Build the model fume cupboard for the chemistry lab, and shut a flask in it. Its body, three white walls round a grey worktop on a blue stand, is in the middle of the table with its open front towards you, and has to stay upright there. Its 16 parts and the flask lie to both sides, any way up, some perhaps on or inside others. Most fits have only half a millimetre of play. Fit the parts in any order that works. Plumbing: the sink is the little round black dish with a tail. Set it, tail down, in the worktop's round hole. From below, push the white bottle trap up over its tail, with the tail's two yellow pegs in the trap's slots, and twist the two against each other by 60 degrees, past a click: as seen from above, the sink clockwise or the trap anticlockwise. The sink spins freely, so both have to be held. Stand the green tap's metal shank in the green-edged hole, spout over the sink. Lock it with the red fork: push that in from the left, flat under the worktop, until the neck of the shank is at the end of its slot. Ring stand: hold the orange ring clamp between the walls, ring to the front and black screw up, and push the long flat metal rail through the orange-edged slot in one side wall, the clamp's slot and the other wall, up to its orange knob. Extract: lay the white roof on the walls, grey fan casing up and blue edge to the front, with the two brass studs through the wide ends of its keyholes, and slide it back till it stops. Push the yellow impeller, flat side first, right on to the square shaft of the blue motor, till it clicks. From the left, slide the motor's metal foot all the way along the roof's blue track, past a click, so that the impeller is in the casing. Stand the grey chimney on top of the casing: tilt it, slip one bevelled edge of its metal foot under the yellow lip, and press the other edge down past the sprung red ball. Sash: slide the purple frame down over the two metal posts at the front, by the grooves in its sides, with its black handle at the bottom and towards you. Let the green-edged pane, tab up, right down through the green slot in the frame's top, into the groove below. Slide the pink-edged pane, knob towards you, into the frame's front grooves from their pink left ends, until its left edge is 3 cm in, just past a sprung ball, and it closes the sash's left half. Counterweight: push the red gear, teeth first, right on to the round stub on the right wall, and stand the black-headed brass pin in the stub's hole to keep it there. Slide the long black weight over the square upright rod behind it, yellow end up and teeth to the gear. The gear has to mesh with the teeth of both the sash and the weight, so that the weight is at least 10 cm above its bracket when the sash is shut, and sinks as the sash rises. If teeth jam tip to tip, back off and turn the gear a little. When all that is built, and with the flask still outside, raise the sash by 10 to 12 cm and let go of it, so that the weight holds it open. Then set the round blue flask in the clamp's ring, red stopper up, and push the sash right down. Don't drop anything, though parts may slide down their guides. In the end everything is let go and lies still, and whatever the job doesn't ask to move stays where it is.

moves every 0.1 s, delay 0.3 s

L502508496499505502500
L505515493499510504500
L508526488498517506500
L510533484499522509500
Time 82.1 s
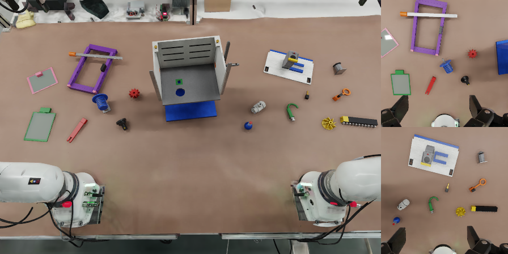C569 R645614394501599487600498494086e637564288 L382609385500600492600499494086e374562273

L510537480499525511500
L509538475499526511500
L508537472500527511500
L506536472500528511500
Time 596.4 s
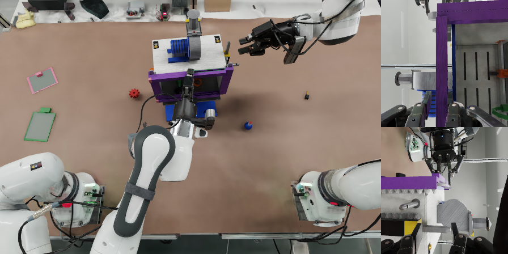C569 R542637379403514478486401496044e630566293 L499642355513495599501600505024e423643200

L503497494
L503497496
L502498498
hold
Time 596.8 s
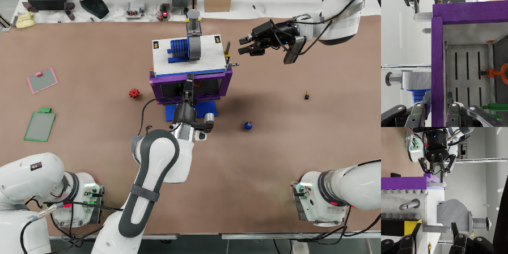C569 R542637379403514478486401496044e630566293 L499647354513495599500600505025e422643200

hold
L501501502
L501500502
L501500502
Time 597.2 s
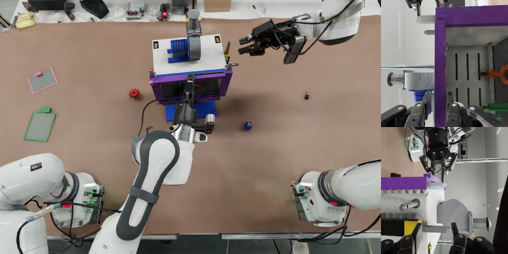C569 R542637379403514478486401496044e630566293 L500646354513497599501600503025e422641199

L501499502
L501499502
L501499502
L501499502
L501499502
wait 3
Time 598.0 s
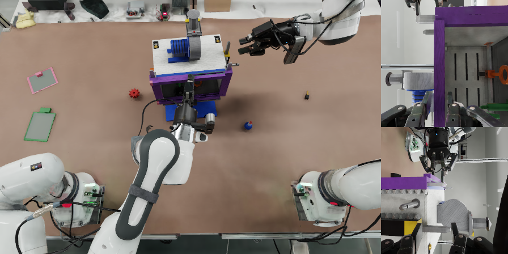C569 R542637379403514478486401496044e630566293 L500646354512498599501600502025e422640200

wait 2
Le499488500
Le499473502
Le498458504
L501501499497500498500e497444507
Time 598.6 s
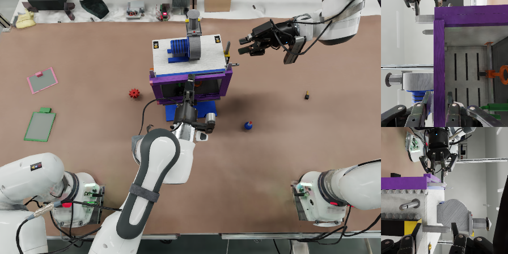C569 R542637379403514478486401496044e630566293 L500646354512497599499600503025e422639200

L501503499495500498500e495434510
L500504500494500498500e494428514
L499504500494500499500e492429517
L500504500495500499500e491434519
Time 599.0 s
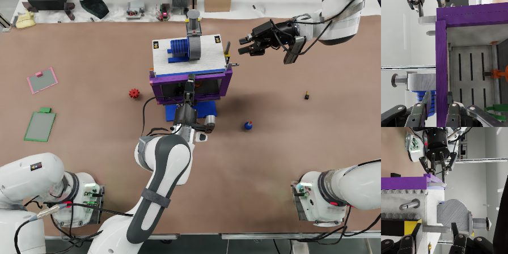C569 R542637379403514478486401496044e630566293 L500645354513493599499600508025e422632201

L500504499e491442520
L502504498e491451520
L503503497e492459520
L504502496503502501500e492464520
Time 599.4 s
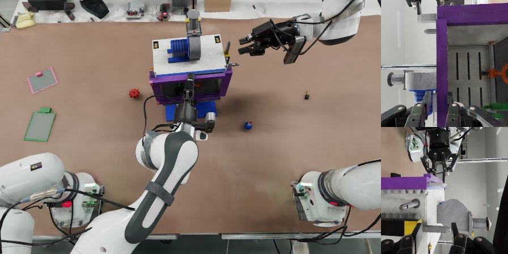C569 R542637379403514478486401496044e630566293 L499645355512499599501600501025e420613206

L503499497503502501500e492466522
L502498499e491465525
L500498500e490463529
Le489460534
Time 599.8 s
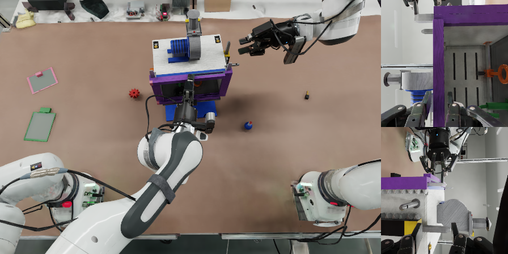C569 R542637379403514478486401496044e630566293 L500646354513499599501600501025e417599213

Le489459538
L500502502e489460542
L500503502e489462544
L500502502e489466545
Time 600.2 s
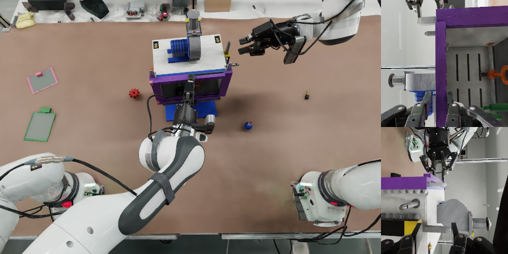C569 R542637379403514478486401496044e630566293 L500645353514496599500600504025e414589220

Le489470545
Le490474544
L501500498e490477543
L501500498e491480543
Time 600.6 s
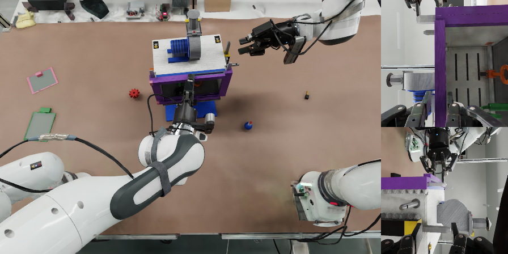C569 R542637379403514478486401496044e630566293 L500646354513498599501600502025e411579232

Le491483544
Le490485545
Le490486548
L498501500e489488550
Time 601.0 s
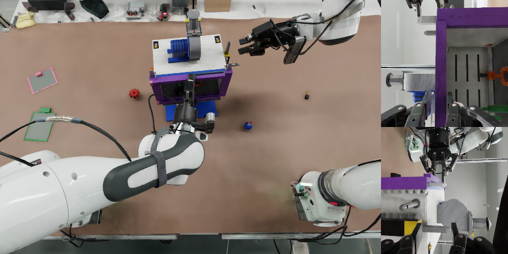C569 R542637379403514478486401496044e630566293 L500646354513498599502600502025e408573244

L497501500
L497500500
L497500499
L499501496
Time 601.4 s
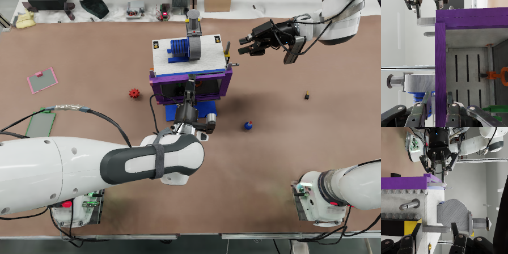C569 R542637379403514478486401496044e630566293 L501646354513498599501600502025e406569256

L501502495
L502502496
L502501500
L501500503
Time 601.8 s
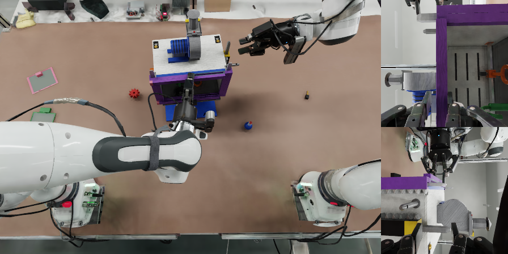C569 R542637379403514478486401496044e630566293 L499645354513499599501600501025e403567262

L501500504
L501500503
L502500502
L503500500
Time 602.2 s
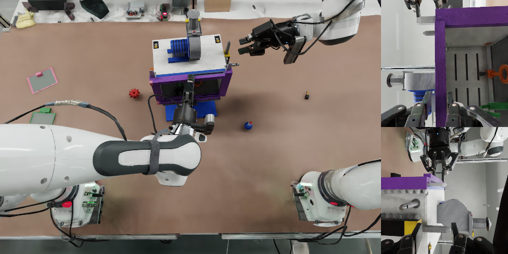C569 R542637379403514478486401496044e630566293 L499646353513498599500600502025e403567262

L503500500
L503500500
L503500500
L503500500
L503499500
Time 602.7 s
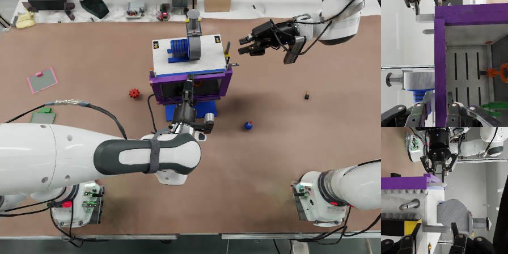C569 R542637379403514478486401496044e630566293 L499646354513498599500600502025e403567262

hold
hold
hold
hold
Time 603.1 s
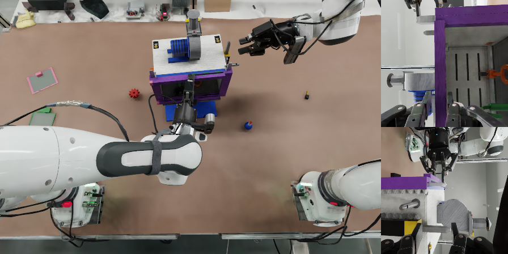C569 R542637379403514478486401496044e630566293 L500646354513497599500600503025e404568261

L499502500
R499498499503503499500 L497502489499499499500
R498495498507507498500 L495502479
R495491496512513496500 L493502465
R494484491516517496500 L489502454
R494479484519520496500 L486502451
R496476478520521496500 L484502454
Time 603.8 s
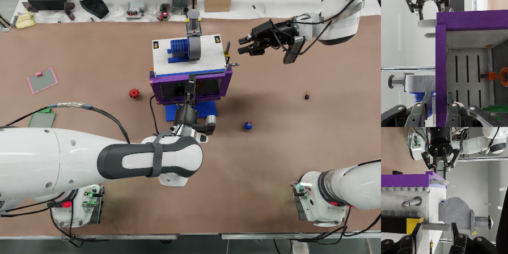C569 R542638381403517481484401494044e630566291 L501646352514497599501600503025e405568260

R499477476520522496500 L471504471495495498506
R502479476520522496500 L458505488491492497506
R504484477518520496500 L445507500487490495514
R505487479516518496500 L437509505484489494509
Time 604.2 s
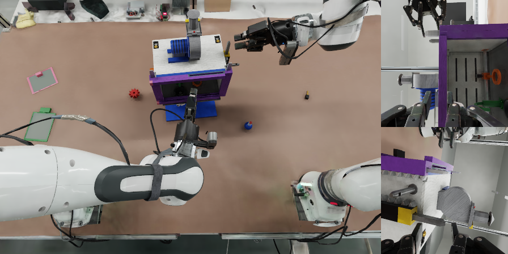C569 R537633382403524504475405479044e632562277 L501646338514495599502600505025e403568258

R506490482514515496500 L434511505483489493508
R507491485514514497500 L433513504482489493510
R506491487513514497500 L433515503482489493510
R506492487513514497500 L434517502482489493509
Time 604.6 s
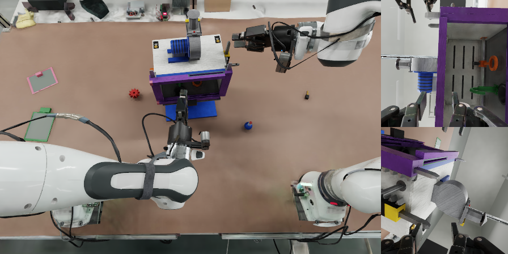C569 R535629379407526524467410470044e636561263 L492647339506499600507600500039e399566261

R507494487509510497500 L448515500485492495500
R508495487508508498500 L448515500485492495510
R510494489507507498500 L446515500485492495510
R510495491508508499500 L441516500484490494509
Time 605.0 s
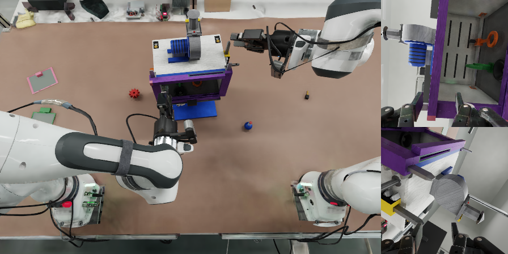C569 R534627377412526540459416464044e637561256 L475649342495512599516598488049e387563275

R510496490506506499500 L451515497486493496500
R510497490504504499500 L450515496486493495505
R511498491503503499500 L448516496485493494505
R512498493502503500500 L443517496485491494505
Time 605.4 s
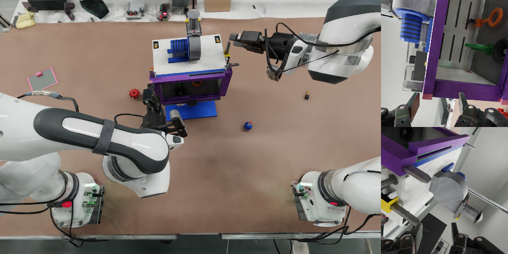C569 R533625376415524546456419462044e637562254 L464652345488522597523595481059e377564285

R511498492502503500500 L453515494487494495500
R511498492502503500500 L452516494486494495505
R510498492 L450517493486493494505
R507498493 L445519494485492493500
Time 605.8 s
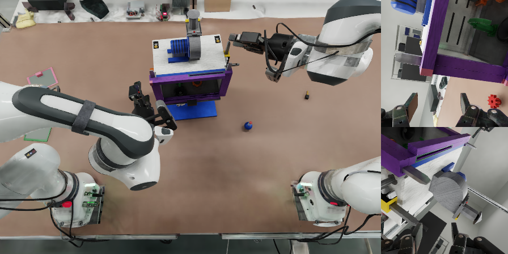C569 R533625376415525547456419462044e637562253 L454654348482531593529592476064e367566292

R504498495 L456516492487495495500
R501500498 L455518492487495494505
L453520491487494494505
R497502502 L449522492486493494500
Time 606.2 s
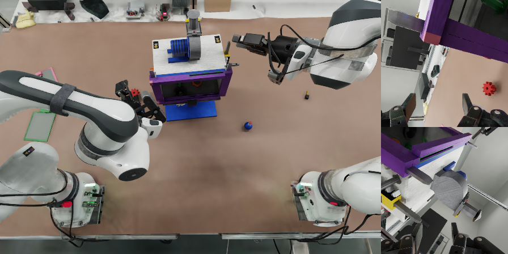C569 R536625374416524549455420461044e638562250 L442657350476540588537588470069e355571298

R497502503 L459519490488496496500
R497502503 L458520490487496495500
R498502503 L457521489487496495500
R498502503 L453524490486495494500
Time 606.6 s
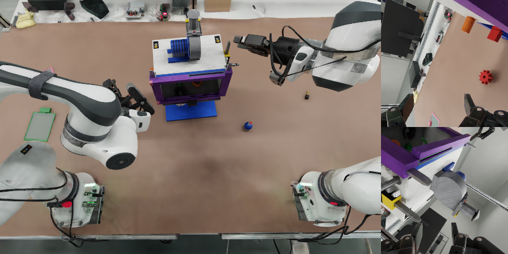C569 R536624373416524549455420461044e639563249 L429662353471550581546582466074e341577301

R498502503 L463520489488497496500
R498502503 L462522489487498495500
R498502503 L463523489486498494500
R498501503 L459526491485497493500
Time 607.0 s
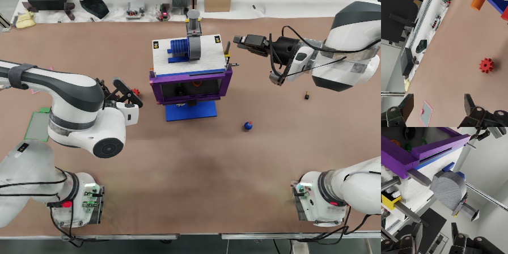C569 R536624373416524549455420461044e639563249 L417666354467558574554577465074e329584300

R498501503 L470522490488499494500
R498500503 L470522490488499493500
R498499503 L470522491489500492500
R499499502 L466524493488499492500
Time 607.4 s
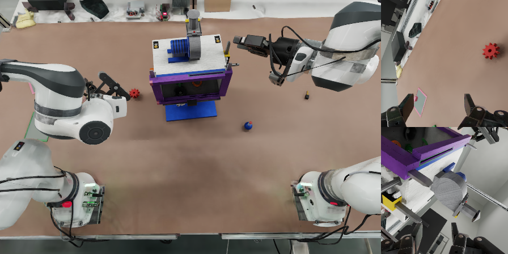C569 R536625373416524549455420461044e639562249 L405671356463567565560570462074e317592295

L476520492491501493500
L476519492491501492500
L476519493491500491500
L471522494490499491500
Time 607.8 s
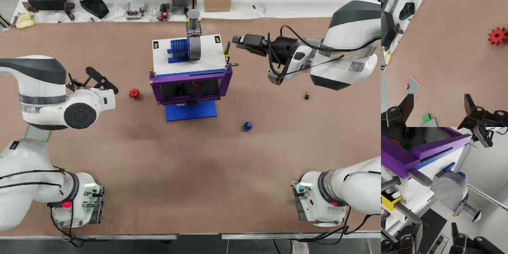C569 R536625374416524549455420461044e638562250 L395675357462573556566564461074e308600288

L481518493492501493500
L480518494492501492500
L480517495492501492500
L475519497491500491500
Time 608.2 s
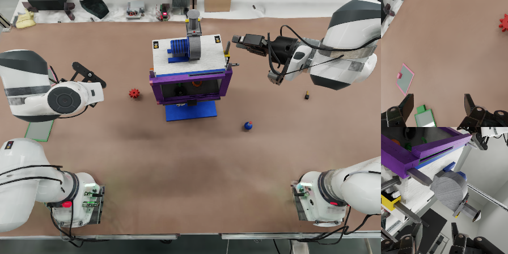C569 R536625374416524549455420461044e638562250 L382681358462581545574555462074e301608277

L484515497493501492500
L482514499493501491500
L482515500493501491500
L477517501492500491500e493526474
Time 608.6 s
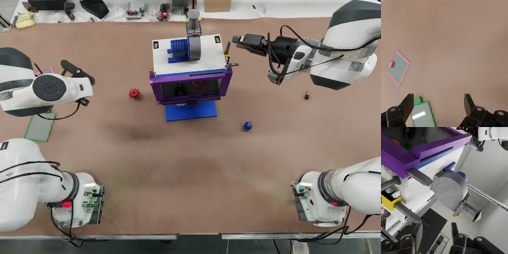C569 R536625374416524549455420461044e638562250 L373686358463586536579549463074e297613269

L487513500494501492500e495521481
L485513501493501492500
L484514501493501492500
L480518502491500491500
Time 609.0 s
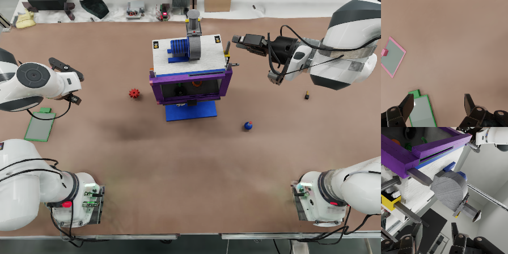C569 R536625374416524549455420461044e638562250 L362690360467590527585541466074e296617261

L490515501493501492500
L489515501492501491500e496517495
L488515501492501490500
L483518501490500489500
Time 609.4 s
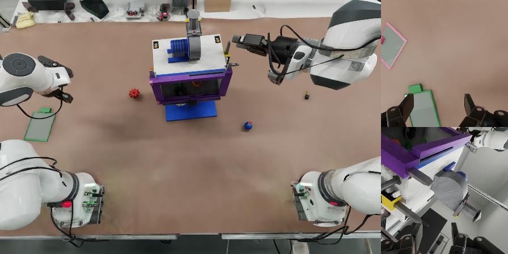C569 R536625374416524549454420461044e638562250 L350694361469593518589535471074e296619256

L492514499492501490500
L492515499491501489500
L492516500491500489500
L488519501489499488500
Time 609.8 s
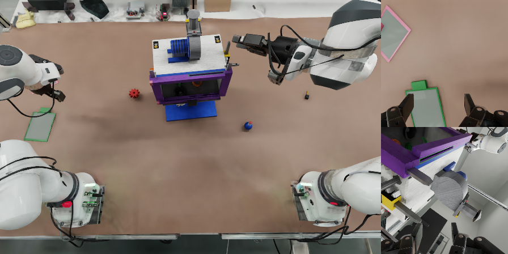C569 R536625374416524549454420461044e638562250 L337700364473596508593528476074e295621255

L497515500491501489500
L496516501490501489500
L496517503490501489500e495511517
L492520505489500488500e495512522
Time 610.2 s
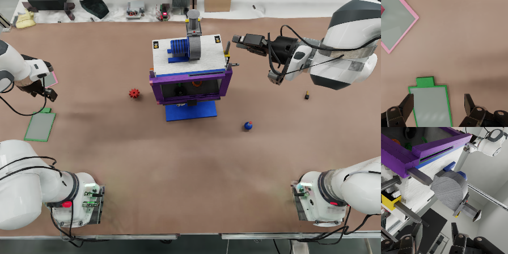C569 R536625374416524549454420461044e638562250 L328703364478597500596522482074e295622255

L501517504490502490500
L501516505490502490500
L505514504491503491500
L505513503490503491500
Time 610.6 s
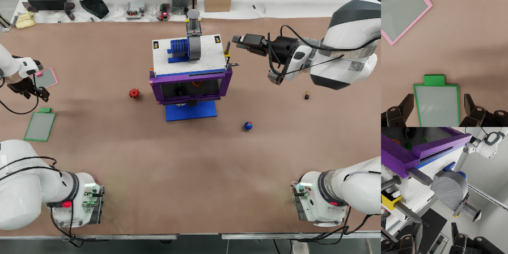C569 R536625374416524549454420461044e638562250 L317707365484598492598515489074e294624256

L507513502491504491500
L511512501491505491500
L515511500492506492500
L519510500493506492500
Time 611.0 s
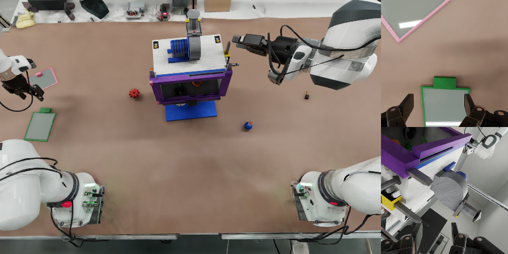C569 R536625374416524549455420461044e638562250 L309711367490598486599510494074e294625259

L521510499493506492500
L523509499494507492500
L523510499494507492500
L523510499494507492500
